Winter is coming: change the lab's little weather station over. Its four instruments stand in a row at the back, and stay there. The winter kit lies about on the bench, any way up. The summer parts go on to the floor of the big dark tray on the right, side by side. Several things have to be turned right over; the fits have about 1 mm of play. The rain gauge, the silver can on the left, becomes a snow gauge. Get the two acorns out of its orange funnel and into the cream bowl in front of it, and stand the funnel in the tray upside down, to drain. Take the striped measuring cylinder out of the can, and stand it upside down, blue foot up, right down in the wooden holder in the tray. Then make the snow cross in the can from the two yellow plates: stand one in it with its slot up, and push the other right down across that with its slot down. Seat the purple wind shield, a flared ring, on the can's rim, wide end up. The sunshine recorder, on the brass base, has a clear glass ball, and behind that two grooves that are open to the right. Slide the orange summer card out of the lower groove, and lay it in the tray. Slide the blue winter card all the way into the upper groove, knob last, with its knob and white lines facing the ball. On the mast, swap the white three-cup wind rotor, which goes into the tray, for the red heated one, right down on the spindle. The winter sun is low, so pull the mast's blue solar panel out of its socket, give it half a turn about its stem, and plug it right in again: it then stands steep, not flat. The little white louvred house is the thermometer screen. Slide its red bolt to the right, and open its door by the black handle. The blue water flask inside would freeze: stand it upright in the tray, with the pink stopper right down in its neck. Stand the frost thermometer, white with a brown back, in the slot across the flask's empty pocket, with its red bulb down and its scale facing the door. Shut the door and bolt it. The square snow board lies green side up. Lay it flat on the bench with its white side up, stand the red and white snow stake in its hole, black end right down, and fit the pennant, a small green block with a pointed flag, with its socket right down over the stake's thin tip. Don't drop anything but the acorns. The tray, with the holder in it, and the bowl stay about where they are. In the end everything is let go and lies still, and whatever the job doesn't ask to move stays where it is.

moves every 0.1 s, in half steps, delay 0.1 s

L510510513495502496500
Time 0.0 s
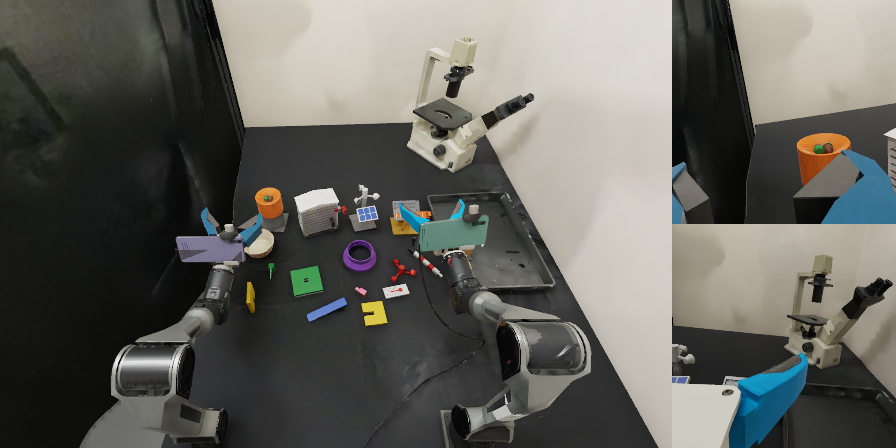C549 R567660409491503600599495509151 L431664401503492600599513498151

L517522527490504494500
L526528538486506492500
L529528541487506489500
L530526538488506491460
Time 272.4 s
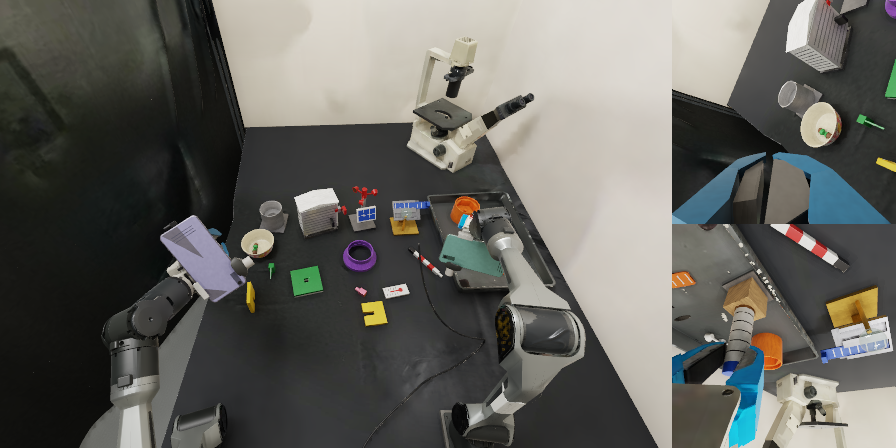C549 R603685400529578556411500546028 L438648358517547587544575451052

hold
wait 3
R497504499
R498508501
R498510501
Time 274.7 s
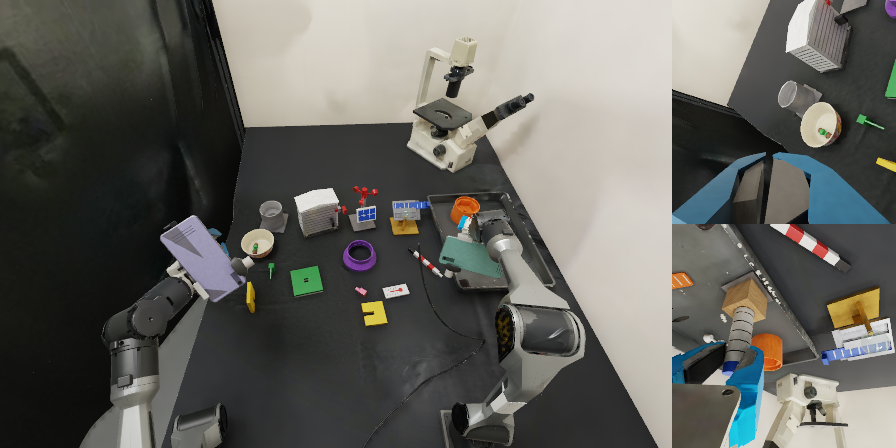C549 R604687401529577557411500545028 L438648358517547587544575451052

R492508498507500496490
R492502498509500495490
R494502497509500495490
R494502497509498495490
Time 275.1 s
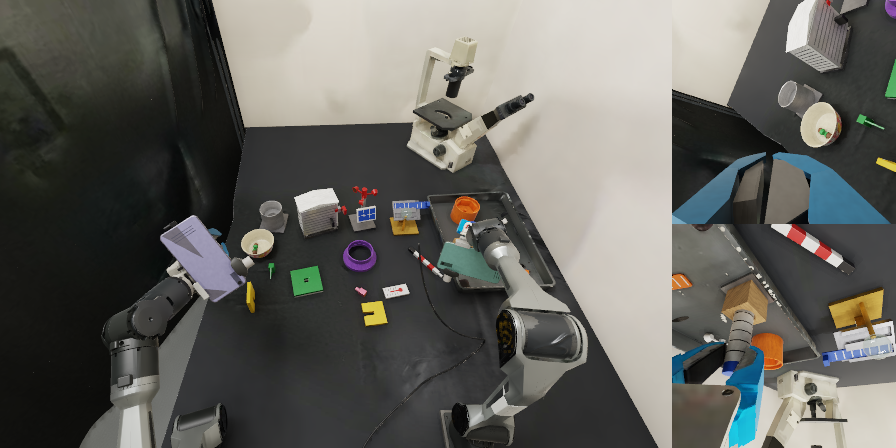C549 R604688400531574560411500546028 L438648358517547587544575451052

R494500497507498496490
R494500497507498496490
R495500498504498495490
R496500500
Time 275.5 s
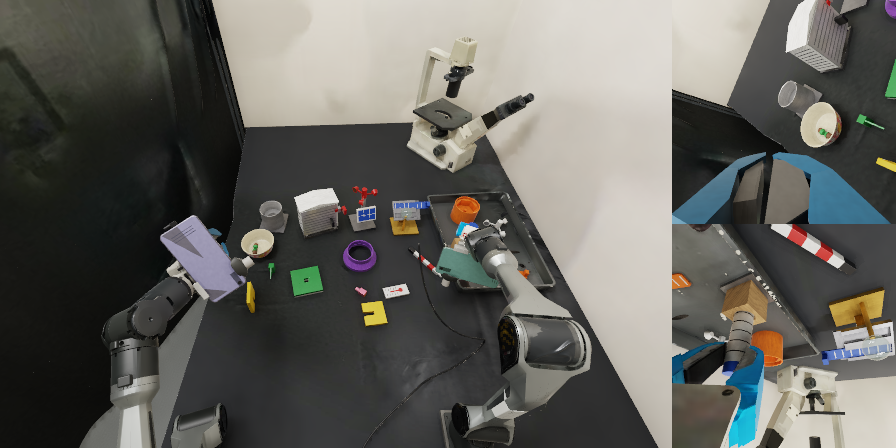C549 R603688399532570564411500545028 L438648358517547587544575451052

R496500500
R496500500
R496500500
R496500500
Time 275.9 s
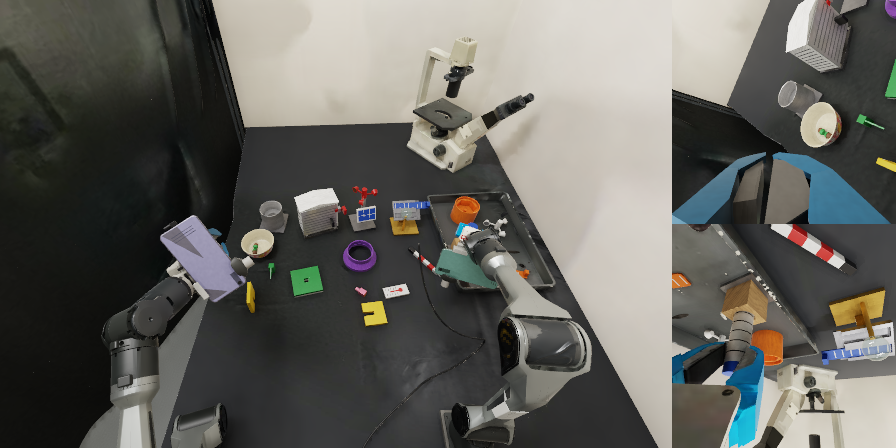C549 R603688399533569564411500545028 L438648358517547587544575451052

R496500500
R496500500
hold
R498510501
R498520501
R498528501
R497534499
R498538501497500502490
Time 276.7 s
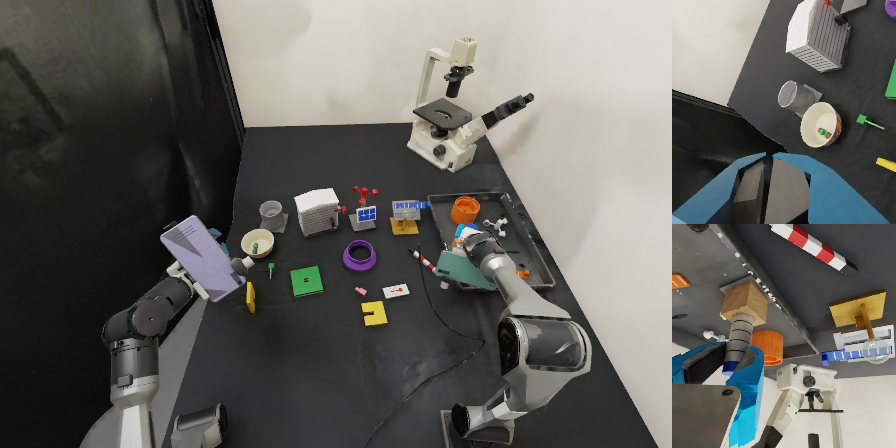C549 R603689399533568565411500545028 L438648358517547587544575451052

R498538501
R498534501
R497530499
R498530501
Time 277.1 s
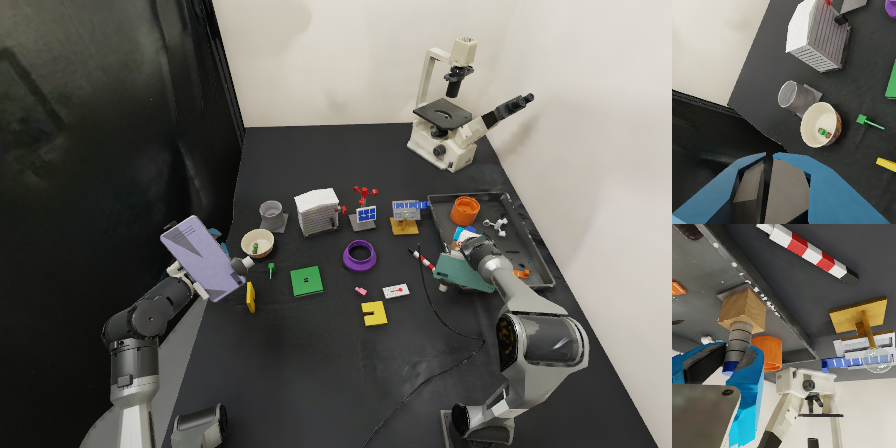C549 R603693399533569565411500545028 L438648358517547587544575451052

R498528501
R498528501
R497526499
R497524499
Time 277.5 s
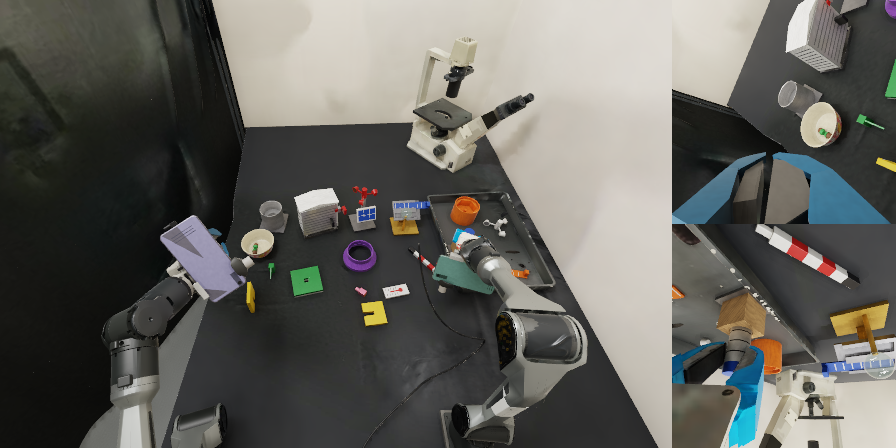C549 R603695399533569565411500545028 L438648358517547587544575451052

R497522499
R498518501
R498518501
R497516499
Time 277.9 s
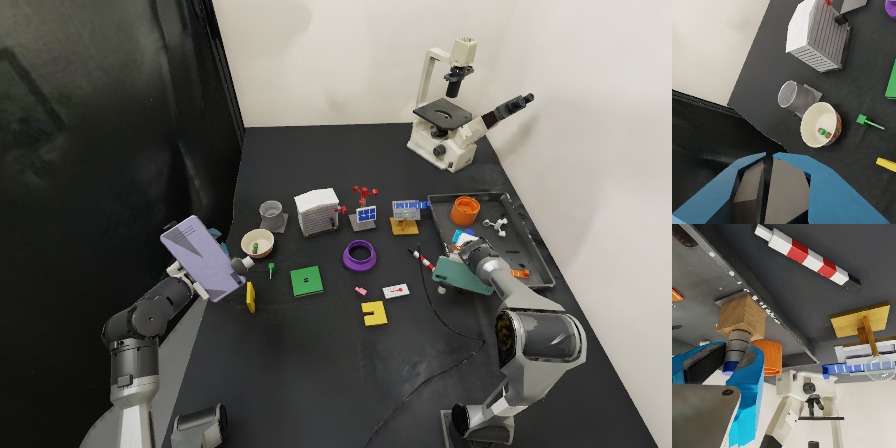C549 R603696399533569565411500545028 L438648358517547587544575451052

R497516499
R497516499
R497514499
R499516498
R499516498
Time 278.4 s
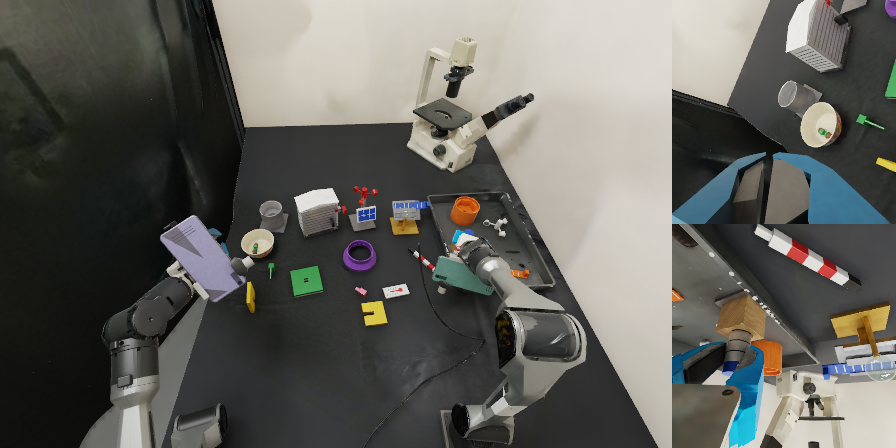C549 R603696399533569565411500545028 L438648358517547587544575451052

R499516498
R497516499
R497514499
R497514499
R499516498
R501518497
R499520498
R499520498498500501490
R500518500
R500518500
R500516500
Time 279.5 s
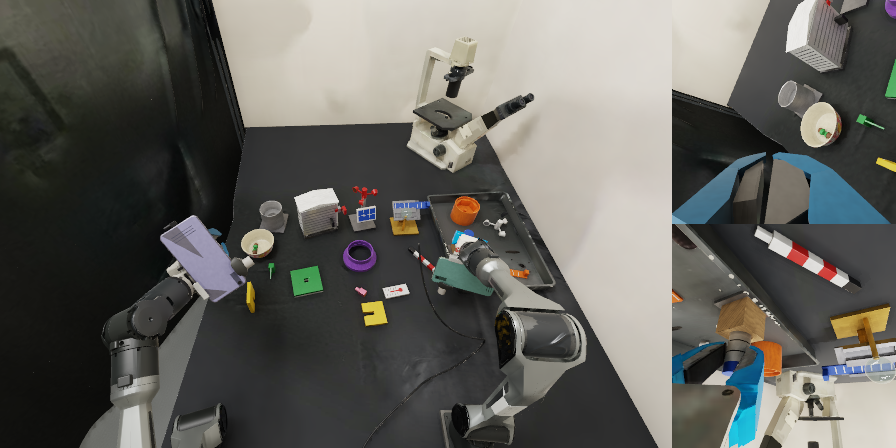C549 R603697399533568565411500545028 L438648358517547587544575451052

R497516499
R499516498
R500516500
R500514500
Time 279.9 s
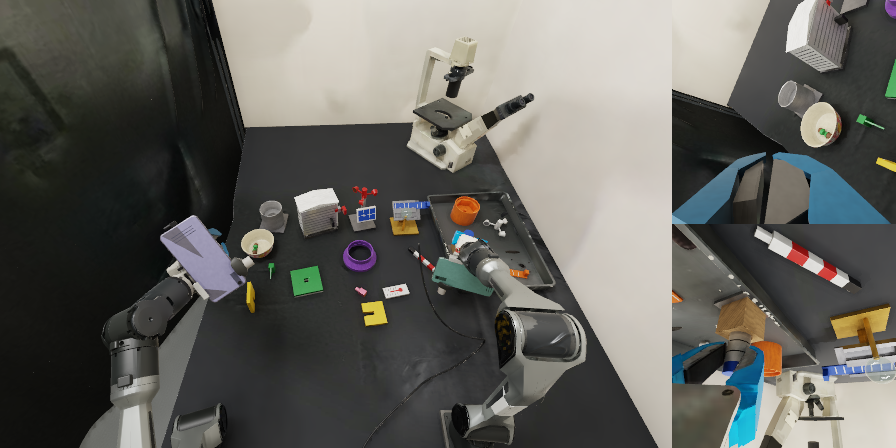C549 R603697399533568565411500545028 L438648358517547587544575451052

R500514500
R500514500
R500514500
R500514500
R500514500
R500512500
R500510500
R500510500
R500510500
R499510498
R499510498
R499510498
R499510498
R499510498
R499510498
R499510498
R501510497498502501518
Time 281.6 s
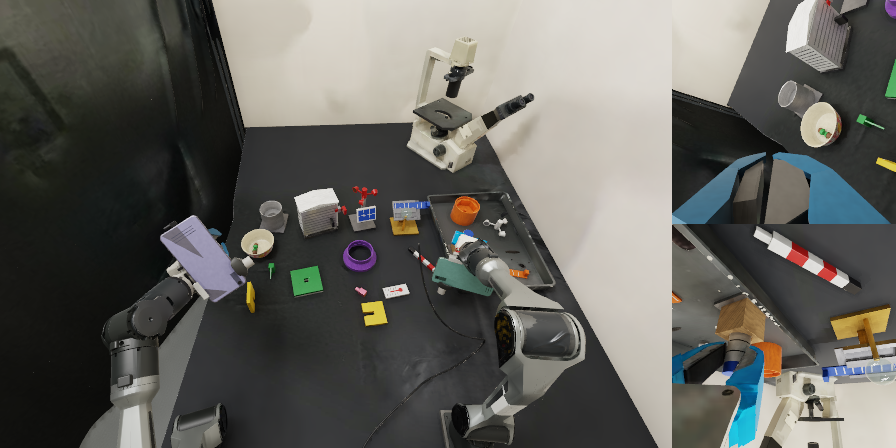C549 R603697400533569565411500545028 L438648358517547587544575451052

R501510497498502501518
R495500491498500501512
R491482484
R487472477
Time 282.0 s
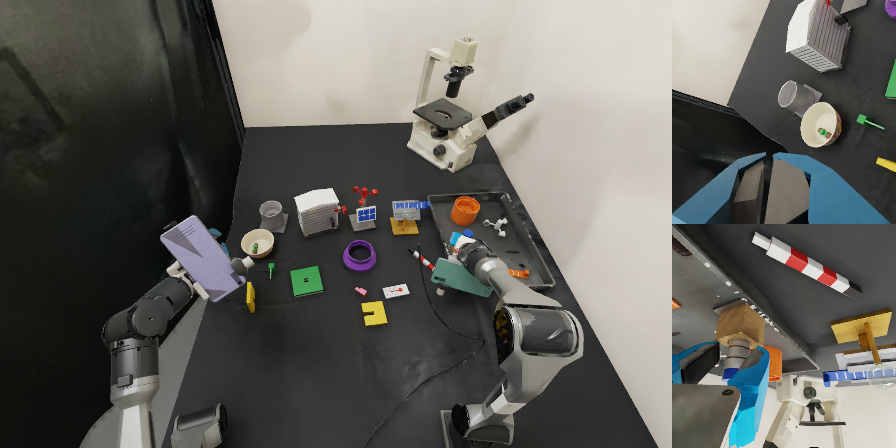C549 R603699399532570564411500545045 L438648358517547587544575451052

R487462468
R488462466
R489466463
R492476473
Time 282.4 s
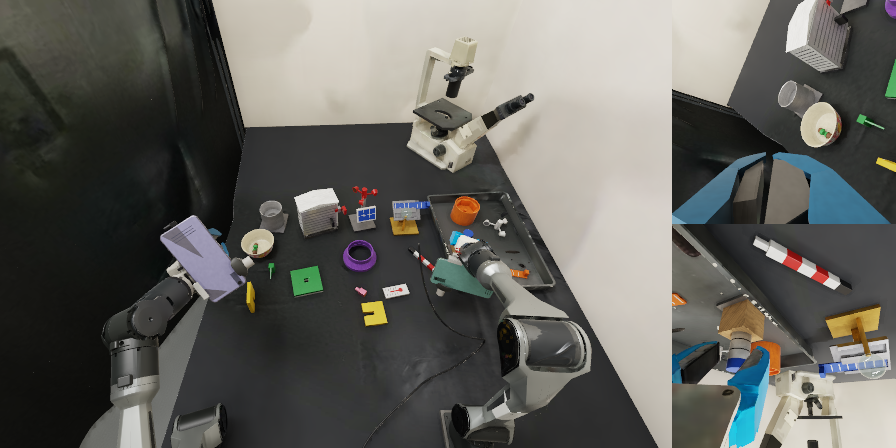C549 R601695397532569565411499545045 L438648358517547587544575451052

R496486480
R499492487
R500494488
R500492488
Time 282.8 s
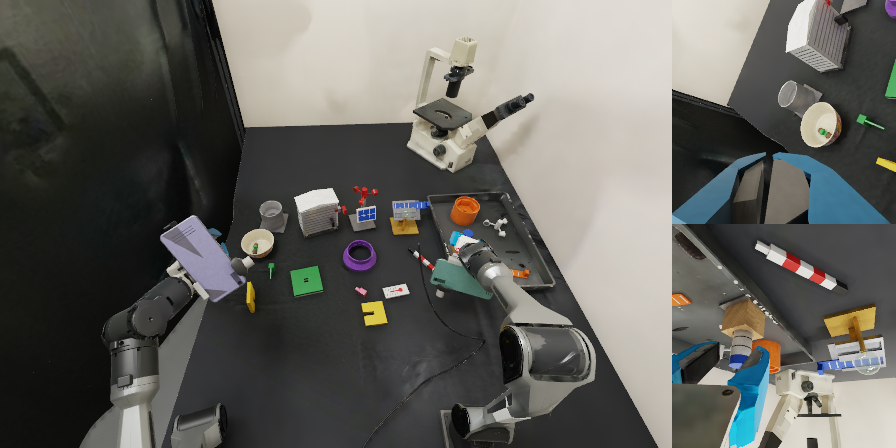C549 R600693395532569565411499545045 L438648358517547587544575451052

R500492488
R500492488
R501492490
R501492490
R501492490
R501492490
R501492490
R501492490
R500494491
R500496491
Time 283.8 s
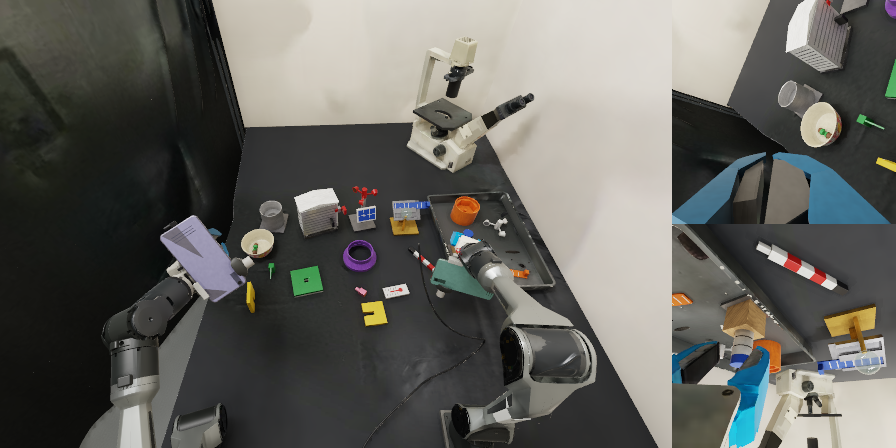C549 R600692394532569564411499545045 L438648358517547587544575451052

R501496493
R501496493
R499496494
R499496494
R499496494
R501494493
R501496493
R502496495
R500496496
R501496497
R501496497
R501496497
R501496497
R501496497
R501496497
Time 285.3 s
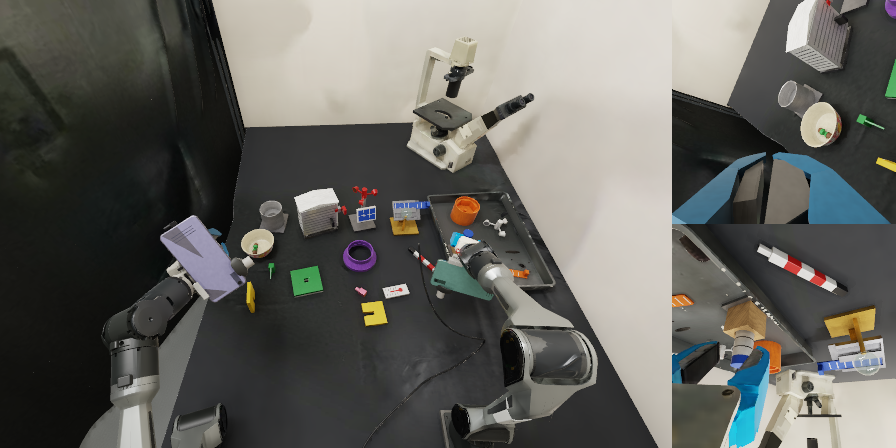C549 R600692394532570564411500545045 L438648358517547587544575451052

R501496497
hold
hold
hold
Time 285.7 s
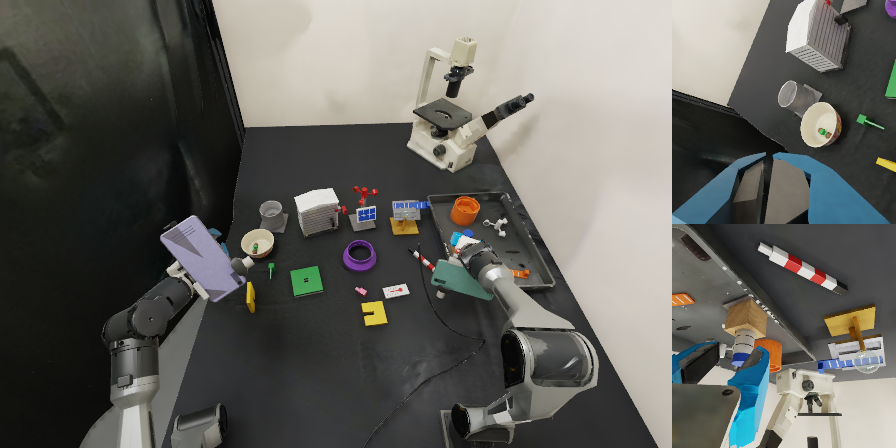C549 R600692393532569564411500545045 L438648358517547587544575451052

hold
R483492491500504504500
R467484482503506510500
R443484479503510521500
R426488482501514531500
R439496488501514527500
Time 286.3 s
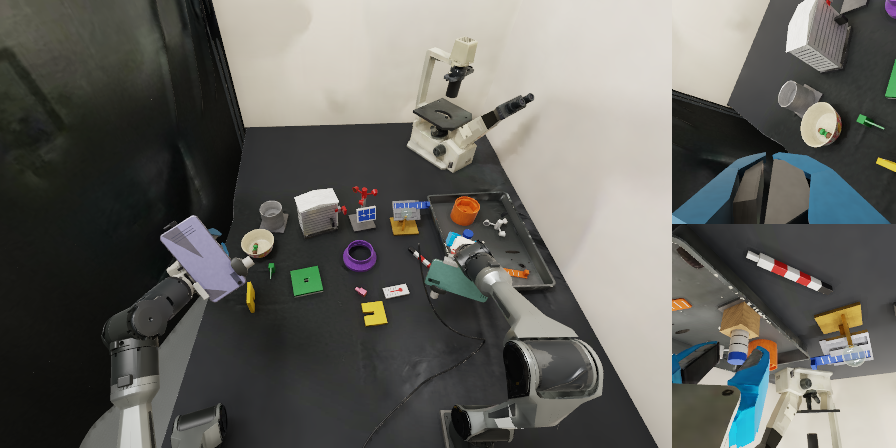C549 R594690391530571564412494548045 L438648358517547587544575451052

R434496493500514530540
R429494496501514531540
R427494497499514530536
R420496496497514531518
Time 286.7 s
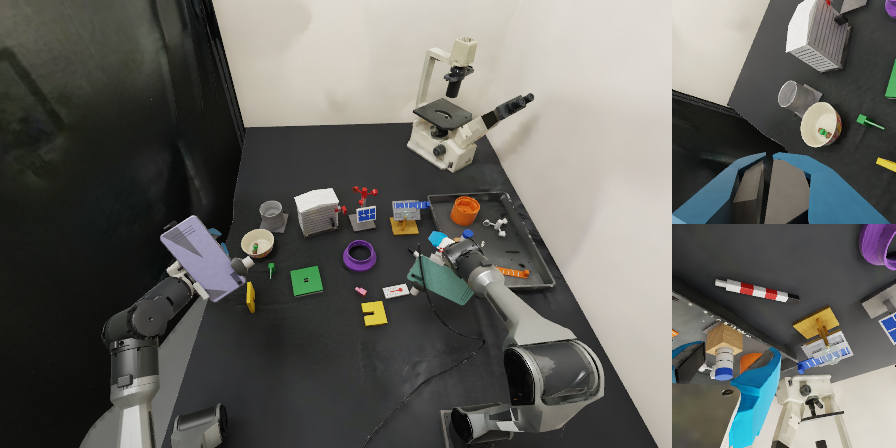C549 R582690388523576561418482554084 L438648358517547587544575451052

R416500494495514532507
R417506491495512532500
R416512489492512532500
R414516488490512531500
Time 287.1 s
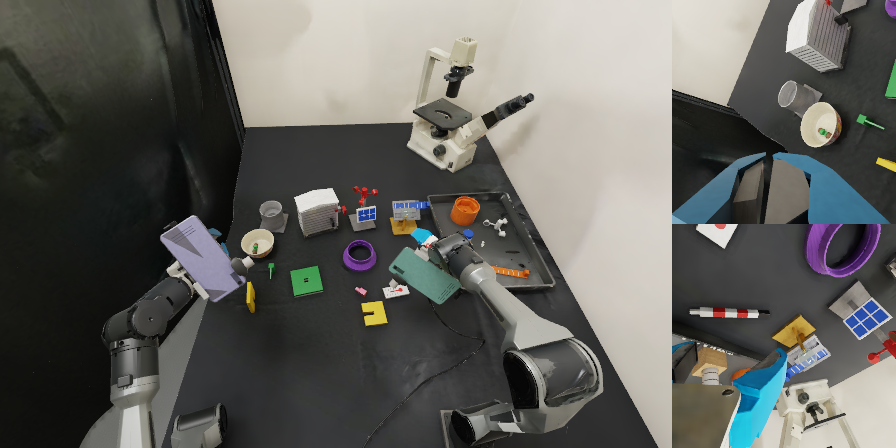C549 R568690386514580558426469560096 L438648358517547587544575451052

R411514488488512532500
R408514487488512532500
R410514486485512531500
R409514484485510531500
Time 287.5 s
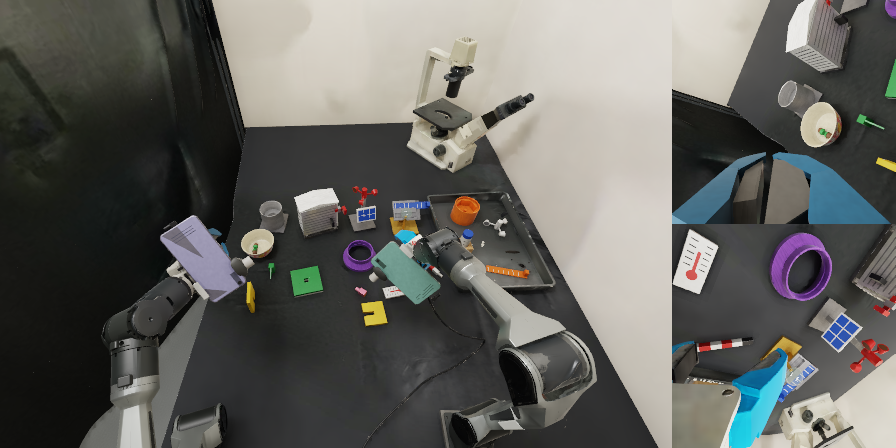C549 R554691383503585553436461566096 L438648358517547587544575451052

R435512490489508522500
R432510489488508520500
R427510488488508523500
R414510486485508527500
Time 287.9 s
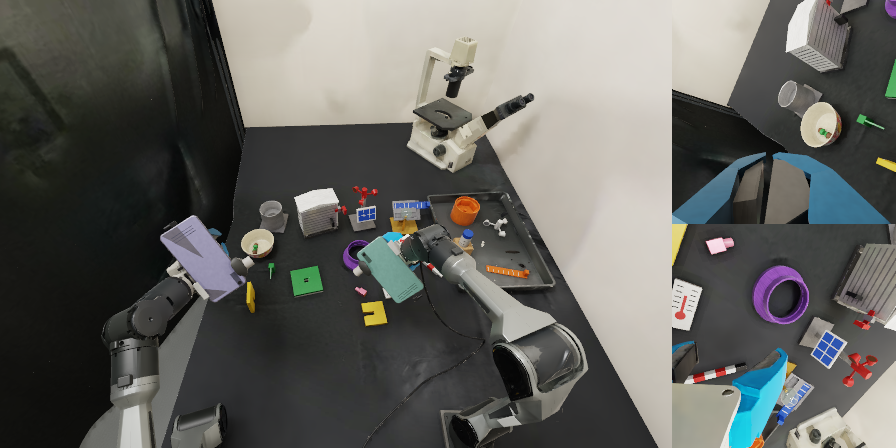C549 R542692381495588548444458572096 L438648358517547587544575451052

R431510490488506520500
R430510489487506521500
R423510485485508522500
R413508484482508526500
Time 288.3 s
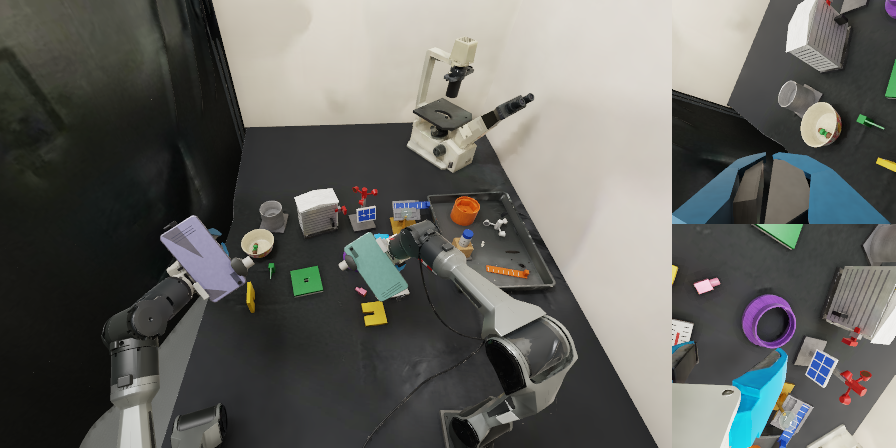C549 R530693378486590542452456576096 L438648358517547587544575451052

R429508487486506519500
R429508487486506519500
R422508486484506520500
R411508483481508524500
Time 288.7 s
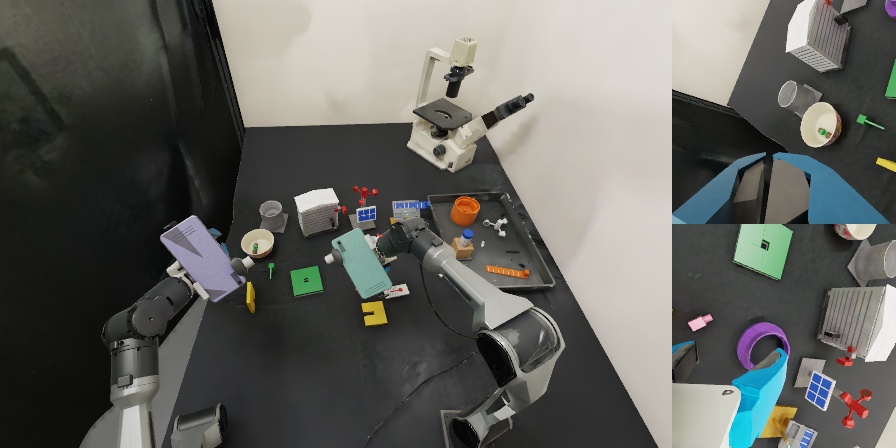C549 R518694376477590536460458581096 L438648358517547587544575451052

R429506487486506519500
R428506485483506519500
R422506484481506520500
R411506480479506523500
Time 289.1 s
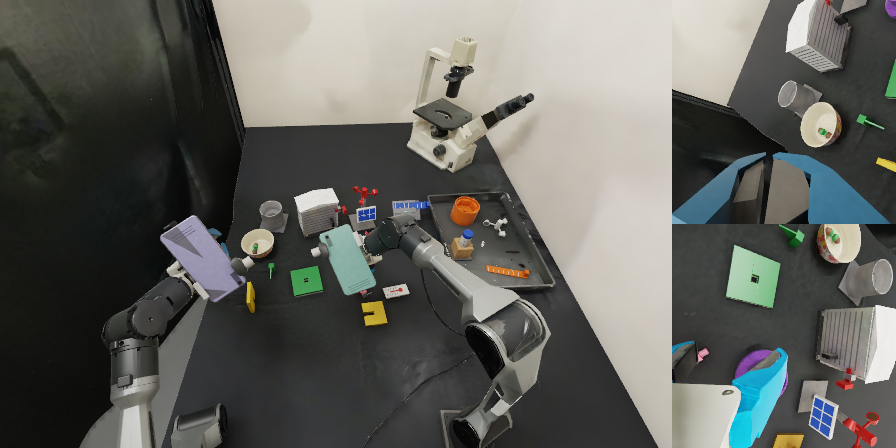C549 R506694373468590529467460586096 L438648358517547587544575451052

R430506484483504519500
R427504483482504517500
R421504482480504518500
R410504479478504522500
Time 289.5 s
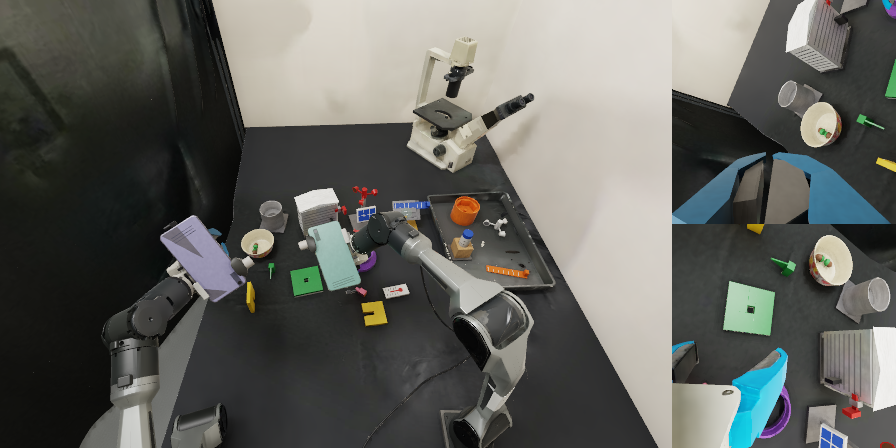C549 R494694370460589522473466590096 L438648358517547587544575451052

R429504482482504517500
R429504482482504517500
R422504479480504518500
R410502477478504522500
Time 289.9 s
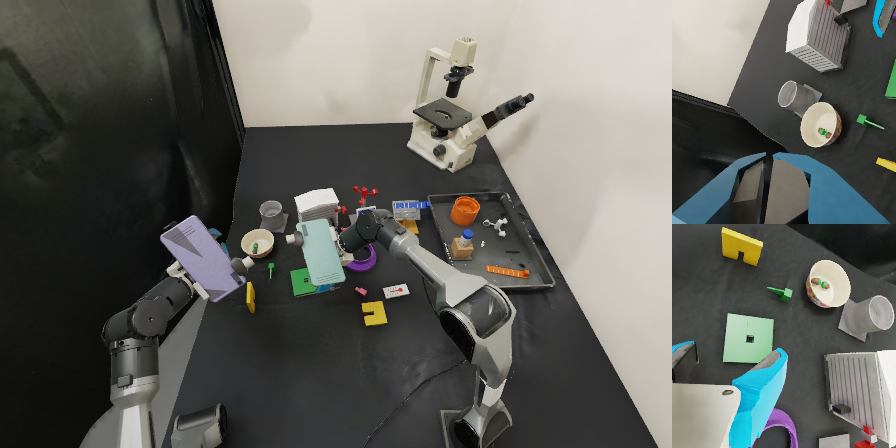C549 R483694367452587515478472593096 L438648358517547587544575451052

R428502481480502518500
R427502479479502516500
R423502476477502517500
R412502473475502521500
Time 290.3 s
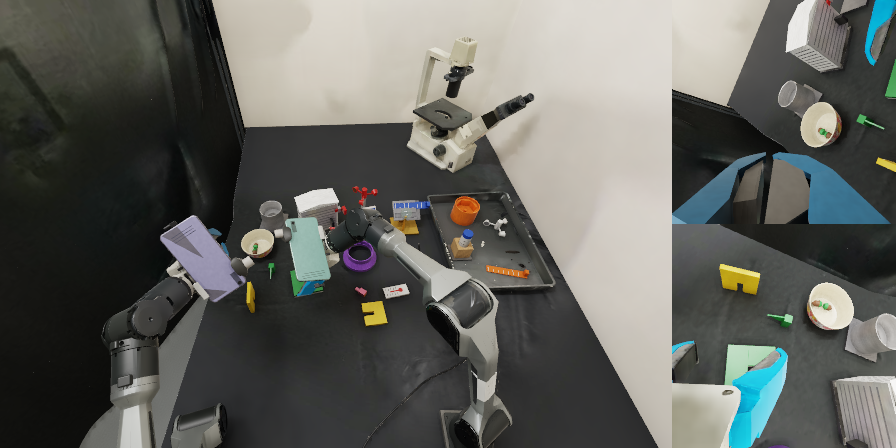C549 R471694364445583507481479596096 L438648358517547587544575451052

R430502477479500516500
R427502476479500516500
R427502476479500516500
R427502476479502516500
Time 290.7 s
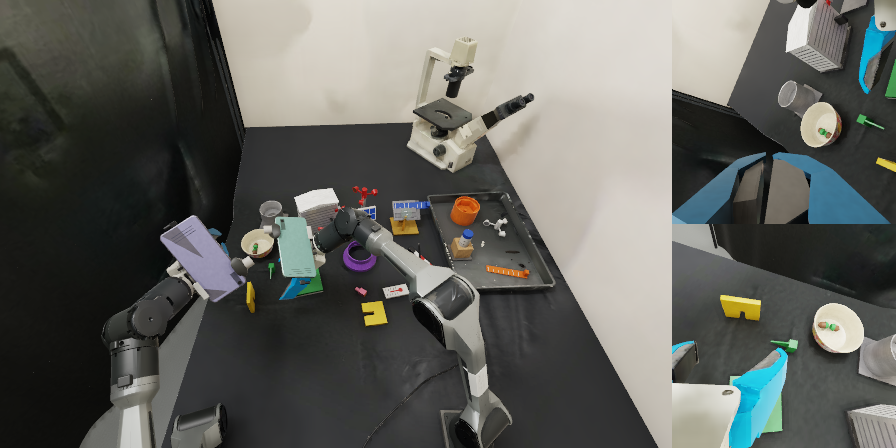C549 R459694361438578499483488598096 L438648358517547587544575451052

R442504477483500511500
R451504481485500510500
R457506485489500509500
R461506487489502509500
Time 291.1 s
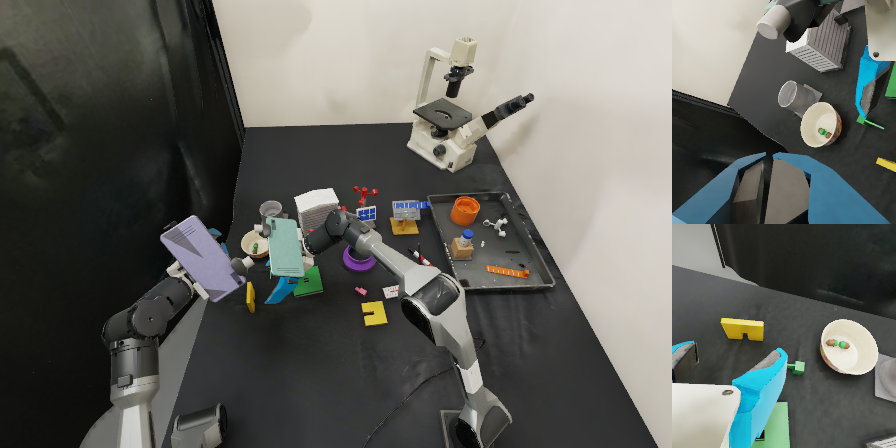C549 R450695358433574493483494598096 L438648358517547587544575451052

R466506489490502508500
R469504494492502507500
R473502501494502506500
R474502503494502506500
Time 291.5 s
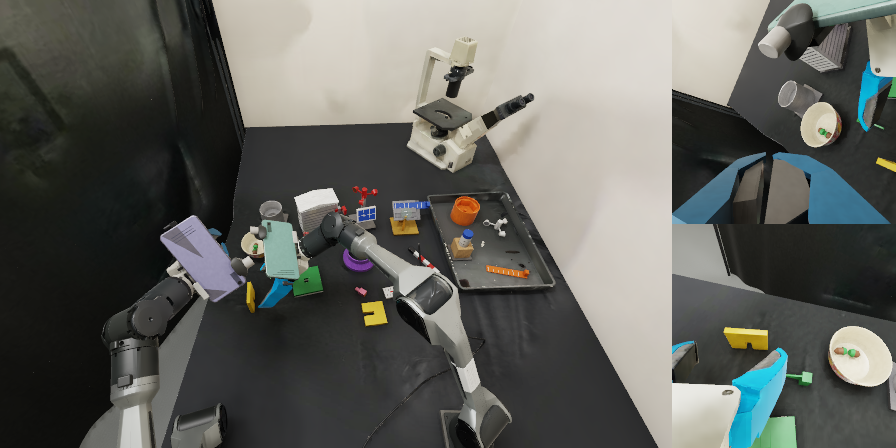C549 R446696355432572490483498599096 L438648358517547587544575451052

R475504500496502505500
R476508497496502505500
R480506497495502503500
R485504502
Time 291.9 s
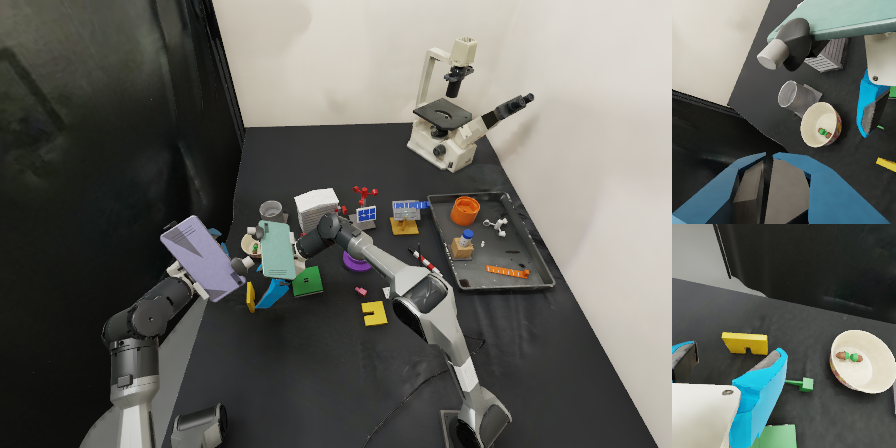C549 R444697355431571489483499599096 L438648358517547587544575451052

R489500504
R491500505
R491500505
R491500505
R491500505
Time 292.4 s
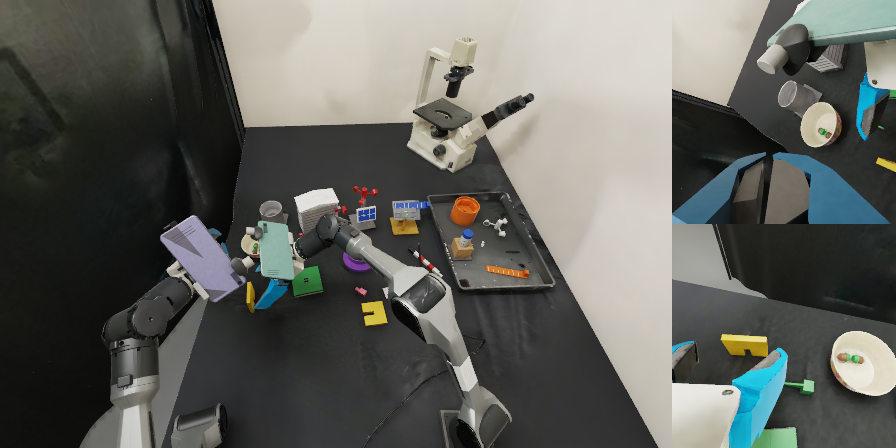C549 R443697355431571489483499599096 L438648358517547587544575451052

R492500502
R492502502
R494502501
R492502502
R494502501
R494502501
R492502502
R492502502
R494502501
R482512501
R472522499
R468524500
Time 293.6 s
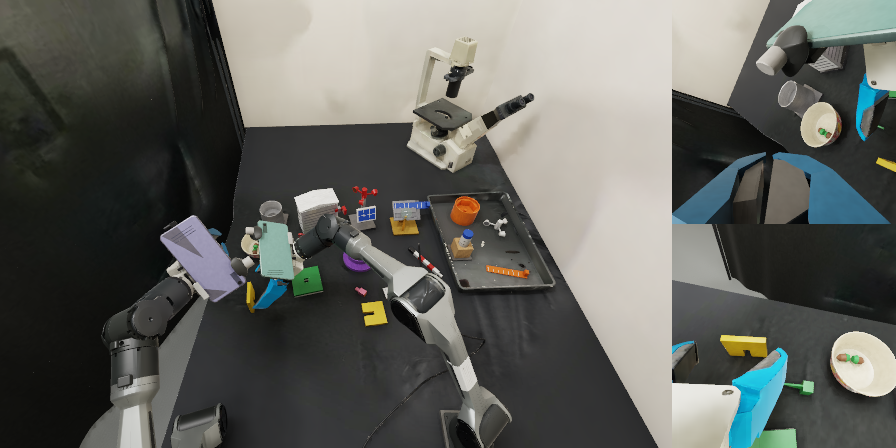C549 R443698355431571489483499599096 L438648358517547587544575451052

R469522501
R472516504
R474512507
R476510506500504504500
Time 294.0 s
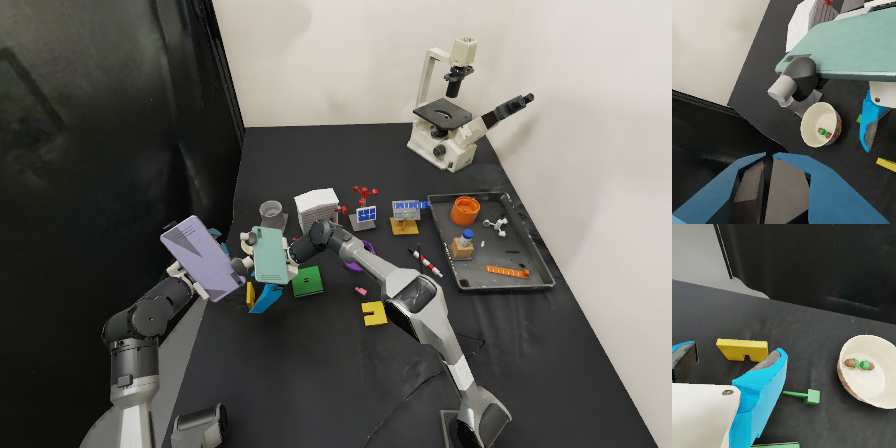C549 R439702354431571488483500598096 L438648358517547587544575451052

R478510505
R478512505
R480516502
R485514502
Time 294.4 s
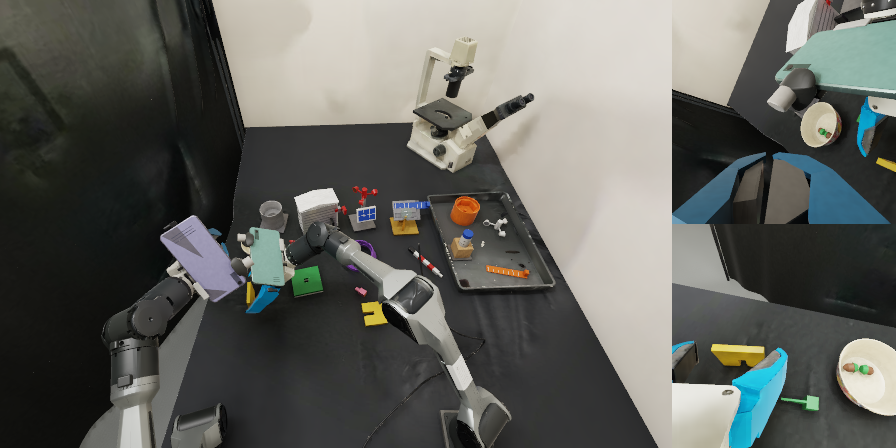C549 R437703354430571489484499599096 L438648358517547587544575451052

R487508505
R490502506
R490500506
R490500506
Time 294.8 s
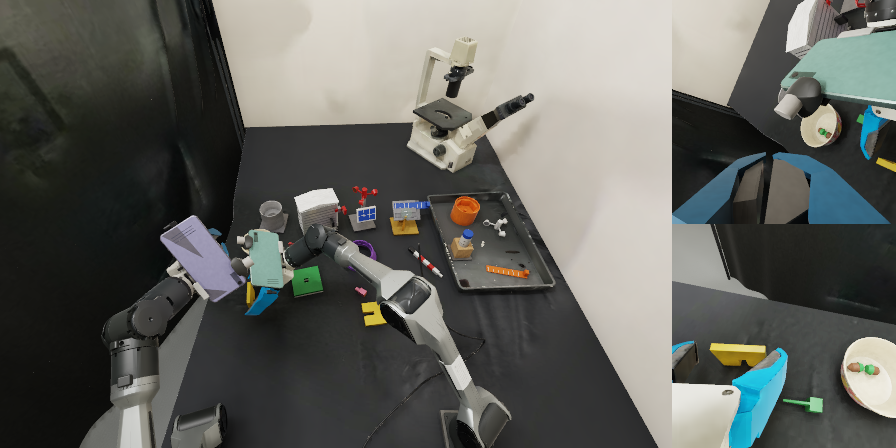C549 R436704354431571489484500599096 L438648358517547587544575451052

R490500506
R490500506
R491498505
R493498504
R493498504
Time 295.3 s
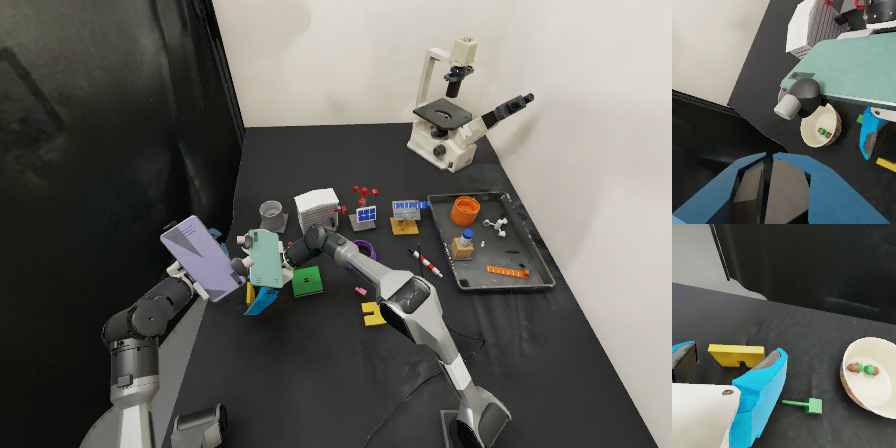C549 R436705354430571489484500599096 L438648358517547587544575451052

R493498504
R493498504
R493498504
R493500504
R495500503
R497500502
R497500502
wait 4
R498500501500500500492
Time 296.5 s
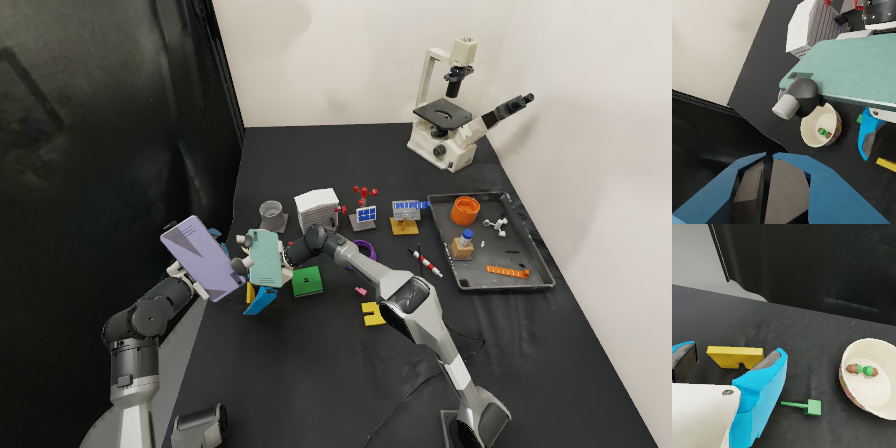C549 R435704354430570489484500599096 L438648358517547587544575451052

R499500503500500500492
R499490503500500500485
R501482502500500500485
R502474499500500500485
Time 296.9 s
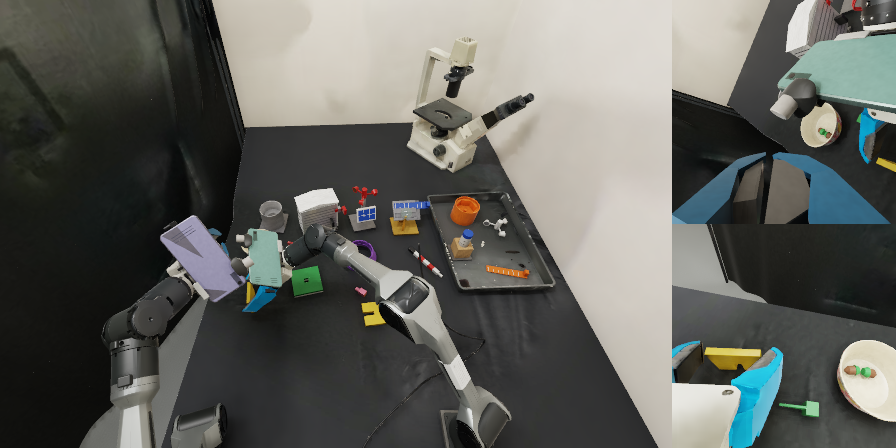C549 R435704355429570490485499599080 L438648358517547587544575451052

R507472496499500498485
R509466495499500498485
R508458493499498498485
R507462496502498499492
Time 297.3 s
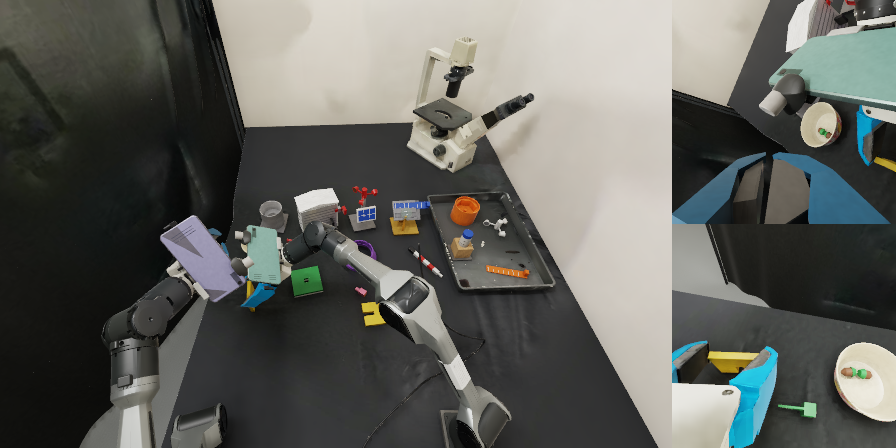C549 R435701355429570489485500599068 L438648358517547587544575451052

R505470497502500499492
R506482499502500499492
R505486497
R505486497
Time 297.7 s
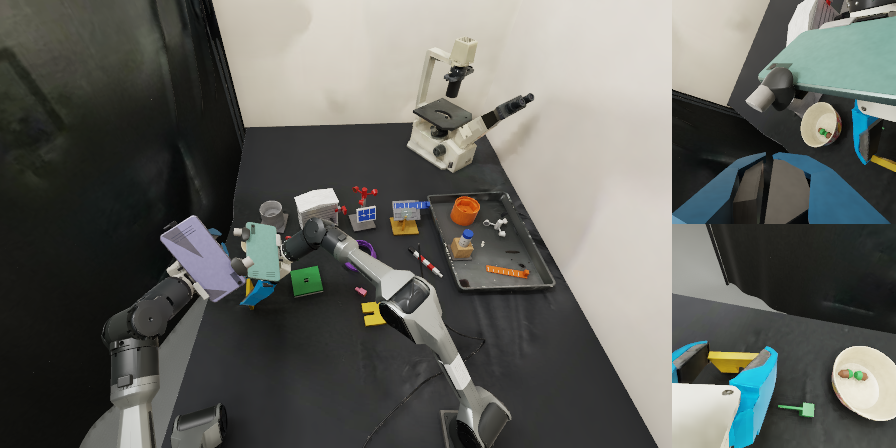C549 R435698355429570490485500599068 L438648358517547587544575451052

R505486497
R505486497
R505486497
R505486497
R505486497
R505488497
R504492495
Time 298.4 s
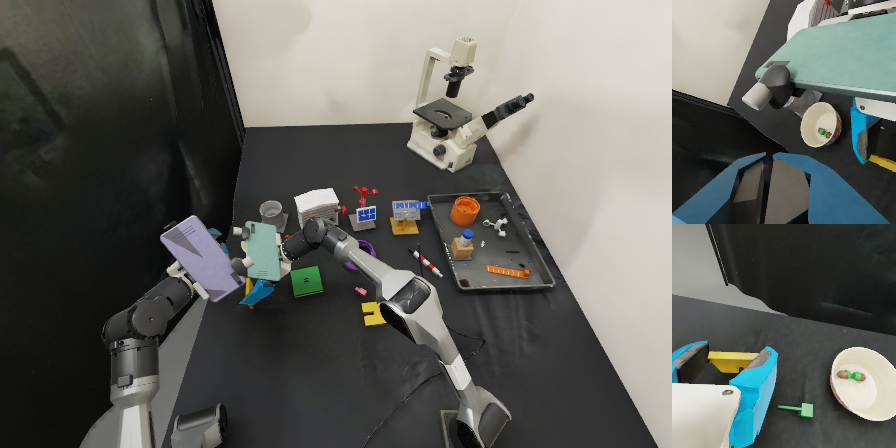C549 R435697355429570490485499599068 L438648358517547587544575451052

R504494495
R504494495
R504494495
R504494495
R504494495
R504494495
R503496496
R502498499
R502500499
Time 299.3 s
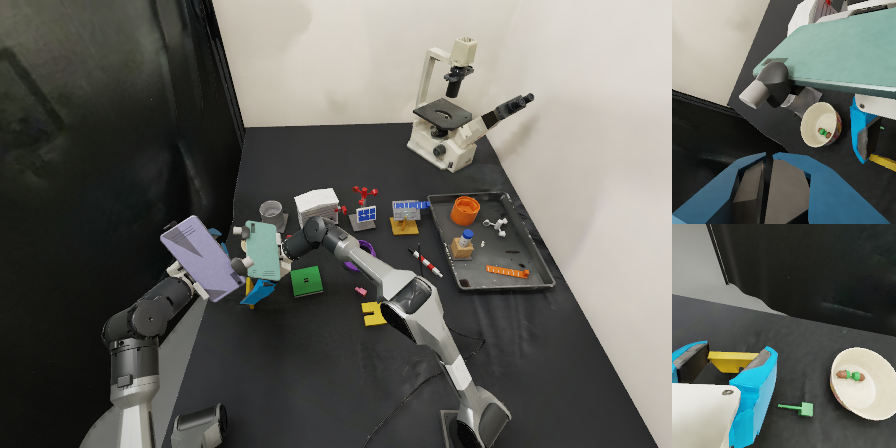C549 R435697355429570490485499599068 L438648358517547587544575451052

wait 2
R505482504497504502490
R512464509493508504490
R520454516484518509490
R528448526479524512490
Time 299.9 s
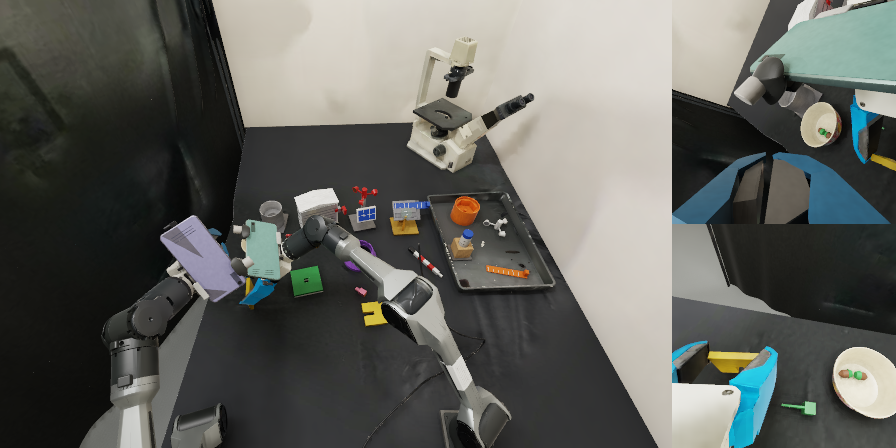C549 R436694354429570489486501599068 L438648358517547587544575451052

R534450536471532514490
R536456540467536514490
R536462540465536515490
R534464541465538515490
